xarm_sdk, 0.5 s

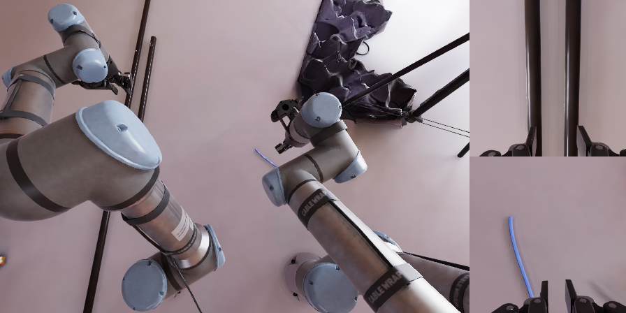R 417 -168 129, 14 2 -99, 57 -82 6, 20. L 624 439 129, 0 0 -100, 0 100 0, 44. Camera 112 2 871, 33 1 -94, 2 -100 -1
right.set_servo_cartesian([417.4, -168.0, 128.5, 176.4, -7.2, 35.5])
right.set_gripper_position(192)
left.set_servo_cartesian([623.8, 439.4, 129.2, 179.8, 0.1, -179.7])
left.set_gripper_position(423)

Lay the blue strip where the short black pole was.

right.set_servo_cartesian([371.7, -149.8, 26.2, 179.8, -0.2, 47.7])
right.set_gripper_position(193)
left.set_servo_cartesian([623.8, 439.3, 128.9, 179.8, 0.1, -179.7])
left.set_gripper_position(424)
